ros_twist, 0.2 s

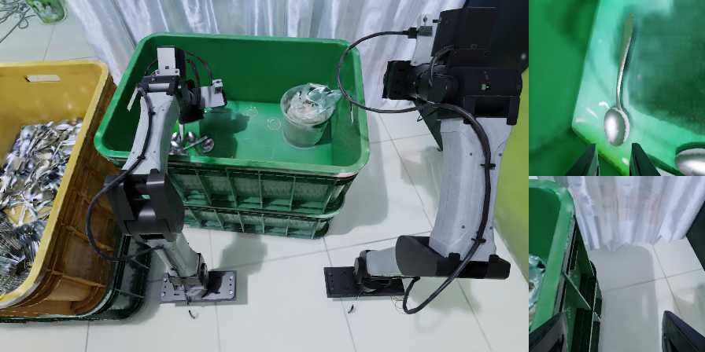R 330 -253 522, 78 -6 -62, -8 -100 0, 59. L 451 225 332, 58 -3 -82, -80 -22 -56, 21. Camera -120 33 941, 48 0 -87, -3 -100 -2

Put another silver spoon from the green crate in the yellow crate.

right_twist: {linear: {x: 0.000, y: 0.000, z: 0.000}, angular: {x: 0.00, y: 0.00, z: 0.00}}
right_gripper: {position: 0.060}
left_twist: {linear: {x: 0.010, y: -0.011, z: -0.078}, angular: {x: 0.07, y: 0.09, z: -0.18}}
left_gripper: {position: 0.022}
